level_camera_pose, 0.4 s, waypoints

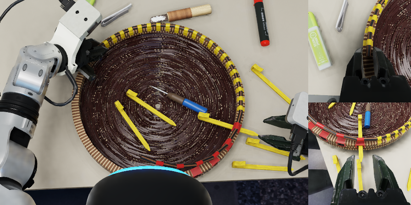R 189 785 252, -77 55 31, 38 0 93, 25. L -111 817 429, 51 67 54, 74 -1 -67, 14. Camera 864, -1 93 36, 100 1 0
R547696313423555531538500593025 L472704357551567554574499433014

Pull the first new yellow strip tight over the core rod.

R547696312423556531538501592026 L472704357551567554574499433000
